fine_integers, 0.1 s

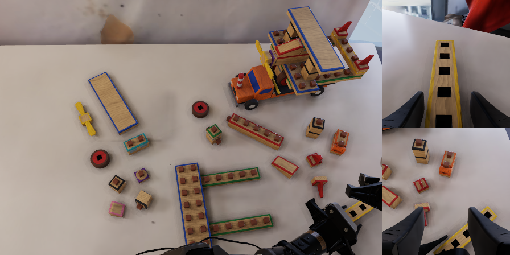R 237 -342 188, 67 -10 -73, -15 -99 0, 44. L 195 -343 28, 46 -82 -34, -87 -49 0, 47. Camera 10 47 845, 48 0 -88, -1 -100 0
23694,-34206,18785,28675,-2173,11275,4414,19542,-34270,2819,18858,-11067,13263,4667

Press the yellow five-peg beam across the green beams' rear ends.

23699,-34207,18795,28677,-2199,11281,4576,19749,-34167,2817,18852,-11042,13262,4646
